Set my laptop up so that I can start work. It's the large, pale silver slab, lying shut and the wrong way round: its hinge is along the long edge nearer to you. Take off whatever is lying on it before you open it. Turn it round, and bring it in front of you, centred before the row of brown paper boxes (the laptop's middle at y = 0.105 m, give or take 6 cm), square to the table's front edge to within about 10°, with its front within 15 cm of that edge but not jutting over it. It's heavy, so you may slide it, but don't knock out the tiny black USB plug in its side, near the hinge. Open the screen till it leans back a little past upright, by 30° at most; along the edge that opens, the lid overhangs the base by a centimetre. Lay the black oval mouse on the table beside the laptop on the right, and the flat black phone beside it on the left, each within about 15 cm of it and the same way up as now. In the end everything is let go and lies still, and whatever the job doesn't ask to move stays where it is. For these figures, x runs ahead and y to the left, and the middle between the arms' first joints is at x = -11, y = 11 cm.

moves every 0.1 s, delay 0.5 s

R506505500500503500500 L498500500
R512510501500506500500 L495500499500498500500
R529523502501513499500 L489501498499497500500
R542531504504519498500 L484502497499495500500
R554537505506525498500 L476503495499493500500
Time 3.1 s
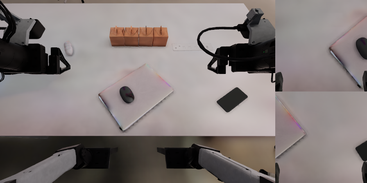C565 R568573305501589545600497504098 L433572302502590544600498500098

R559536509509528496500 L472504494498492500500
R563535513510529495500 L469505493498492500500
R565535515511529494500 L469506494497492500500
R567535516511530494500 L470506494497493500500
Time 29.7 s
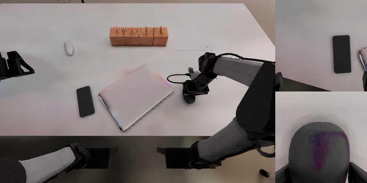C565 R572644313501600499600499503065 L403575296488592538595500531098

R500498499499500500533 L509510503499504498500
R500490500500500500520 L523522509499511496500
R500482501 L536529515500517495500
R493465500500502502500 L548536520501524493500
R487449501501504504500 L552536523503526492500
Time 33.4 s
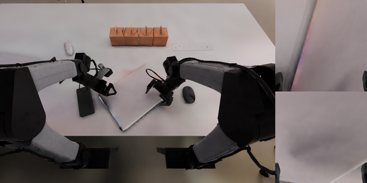C565 R520641304456588485576529442097 L460641316546588509578464449098

R494496529515498503500 L507498472485499495500
R492492539520497504500 L510498466482499494500
R490488552527497506500 L514498455477498492500
R489483559530494507500 L517499451476497492500
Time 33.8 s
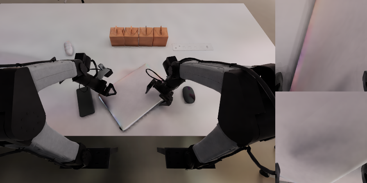C565 R519641305455588486576530443097 L460641314547588507577462449098

R489478565532492507500 L520499447476496492500
R490478566532487508500 L521500444477493492500
R490478568533483509500 L522499442478489492500
R490478569534479510500 L524500438477486492500
R491479572534478511500 L525500434475484492500
R489480573534476512500 L527500433475483491500
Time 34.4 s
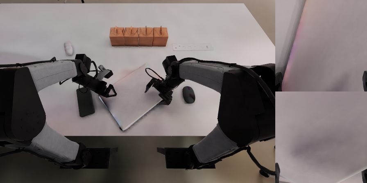C565 R519641306455588487577531444098 L461641313548587505577460450098

R486481571534476513500 L527500435475482491500
R482482567533475514500 L528500440477482491500
R478483563532475514500 L528500444478482491500
R474483559529475515500 L529499449481482490500
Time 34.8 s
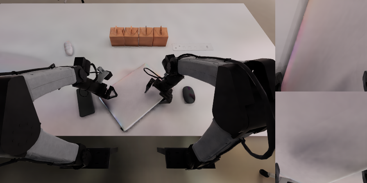C565 R520641307456587478583530453098 L462641310547587514581463455098

R470484554527475516500 L529497453483481490500
R466485549525474517500 L530495459485481489500
R463485542523474517500 L531494465487481489500
R461486536521474517500 L532492472490481489500
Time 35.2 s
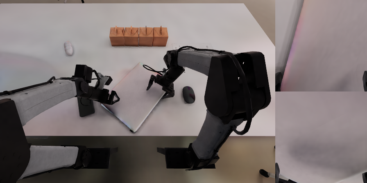C565 R523642313460588474590532470099 L465642302544588520588462470099

R460488530518475516500 L531489479494481489500
R460489523515475516500 L532486485497480488500
R459491518512476515500 L532483491499479488500
R459492515511476516500 L535479496501479486500
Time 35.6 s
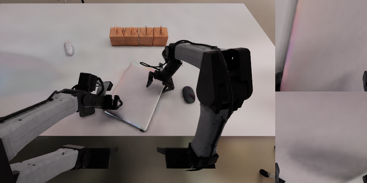C565 R523642321463589473593536489099 L469642295540588524591462487099

R459493512510476515500 L537475502504479485500
R459494509509477516500 L540471506506478483500
R458495507508477516500 L543467510508478482500
R457496505508478516500 L547464513509477480500
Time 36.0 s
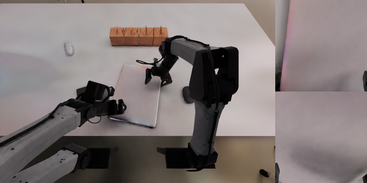C565 R521642326466590472592537507099 L474642289536589527593462501099

R457496502507479516500 L551460517510477478500
R457497499506479516500 L556456519511477476500
R456497498505480517500 L562452521511478474500
R456497496504482517500 L566450522511480473500
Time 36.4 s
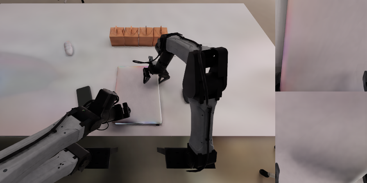C565 R518642330470591470588538527098 L480642283529591531591464520099

R456497494502484517500 L569447523511483471500
R458497492501487516500 L565447525512487471500
R459497491499489516500 L561447527513490472500
R462497488498491515500 L555449529514493473500
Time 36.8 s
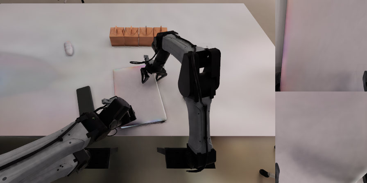C565 R516642331472591470582539541098 L486642279522591535588465534099

R462497488497493514500 L552450529514495473500
R475498488497494509500 L533464526513495482500
R488500489497495504500 L515477523511494490500
R503500493497496500500 L498486519510493497500
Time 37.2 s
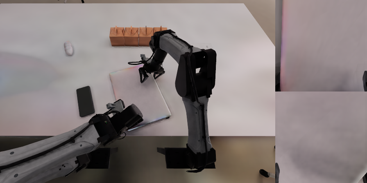C565 R514642333473592472578538550098 L492642276520591536584465542099

R518500495497498496500 L481494515509492503500
R519493498499498497500 L476490511508493504500
R520486501502498498500 L472485507507493505500
R517470502506498500500 L477468506506494504500
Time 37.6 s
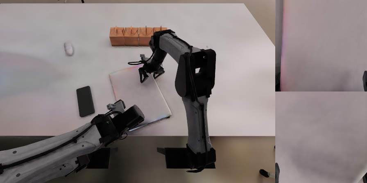C565 R514642333473592472577539550098 L492642276520591536583465543099

R515455501509498501500 L481457506505496504500
R511456500509498501500 L486463508505496504500
R508464497506498500500 L490474509505496503500
R508480495 L488490507504496504500
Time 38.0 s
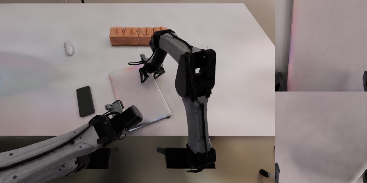C565 R515641333474592471577538551098 L489641276518591538582465545099

R508492493 L489493507505496504500
R508493494 L492491509506496502500
R508494495 L493491510506496502500
R507493496 L495491509505497501500
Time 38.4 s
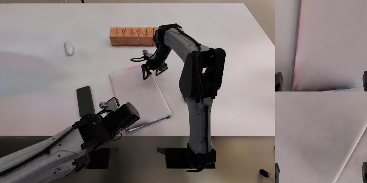C565 R517632335472594479576535555098 L487632276518590539582465545099

R506494497 L497492508504497500500
R503494498 L500493506503498500500
R501495499 L501495503
R499496500 L501498501
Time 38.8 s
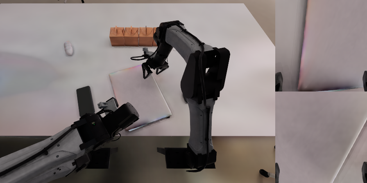C565 R518632334473594478576535555098 L485632276514591539583467546099

hold
hold
hold
hold
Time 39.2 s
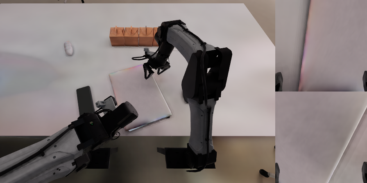C565 R519631334474594477576535555098 L484630278512589543582466546099

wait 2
R500499494500505500500 L500499505498504501500
R500497488499510500500 L499496511497508503500
R500495472497523499500 L496495527493519507500
R498491465497535498500 L495495539490531511500
R497492457497545499500 L494499550487543512500
R494494458497550499500 L496502552485553511500
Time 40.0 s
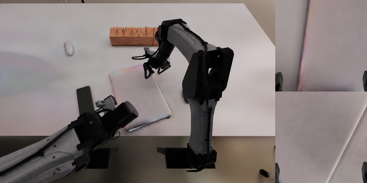C565 R519630333474594477576535555098 L484630278512589543582466546099

R492499457495553501500 L497504553485559507500
R490502458493555502500 L498504552486562502500
R490503457491556503500 L497503552489562495500
R490502457490556504500 L496503551492561490500
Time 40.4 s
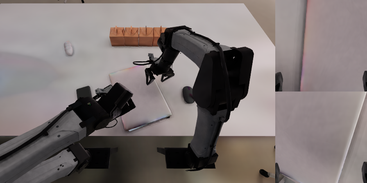C565 R522629318473594477589533531098 L480627292509593535590477537099

R491505460489554505500 L496504551496560484500
R492509461488552506500 L498505551499559480500
R492519472490542506500 L500511543502553478500
R492527482492533505500 L502518534503547477500
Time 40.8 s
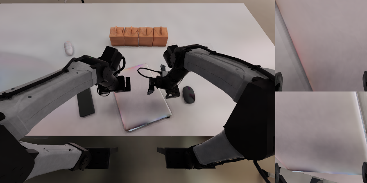C565 R523628298467593485593530481098 L475627315515598516599486494099

R491529499495522504500 L506526512501534481500
R491528510498513504500 L509531500500524485500
R490520518502507503500 L512529489498515489500
R490517519502504503500 L512525489498509490500
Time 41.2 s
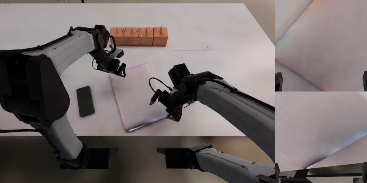C565 R524630281460591493573527437098 L469628340532595505581476447099

R492512516502502502500 L511523490498505492500
R493510512 L510520492498504493500
R494507509 L509514494498503493500
R495505507 L509509496499502493500
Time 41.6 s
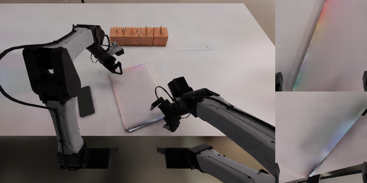C565 R523638279458591495561524424098 L468635345542591498561470427099

R495504505 L509509495498502494500
R496504504 L508509494497502494500
R496504504 L508507495497502494500
R496504504 L507507495497502495500
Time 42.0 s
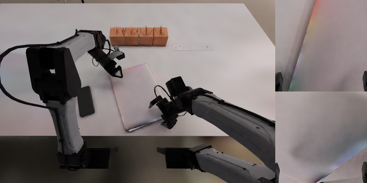C565 R522641282457590497560526424098 L469639343543590496559469426099

R496503503 L505508495497501496500
R497501502 L503506496
R498500502 L501502498
hold
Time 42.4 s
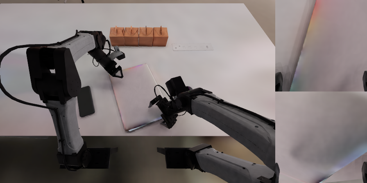C565 R521641282457590498560526424098 L470639343545589496558468425099

hold
hold
hold
R498498507503501501500 L498497495497500501500
